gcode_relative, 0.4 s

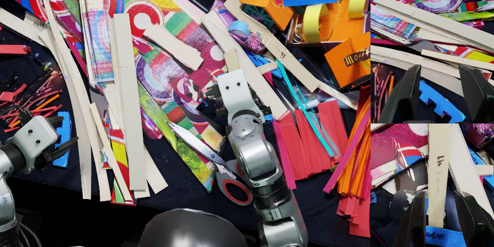R 367 -22 37, 66 14 -73, 45 -86 23, 27. L 208 272 96, 64 -47 -61, -65 -75 -11, 40. Camera 105 26 953, 19 5 -98, 23 -97 0

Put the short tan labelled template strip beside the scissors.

T1 G91 G1 X4.6 Y-1.3 Z-11.2 A0.0 B-0.4 C0.1 S26.3
T2 G91 G1 X0.0 Y0.0 Z0.0 A0.0 B0.0 C0.0 S40.4
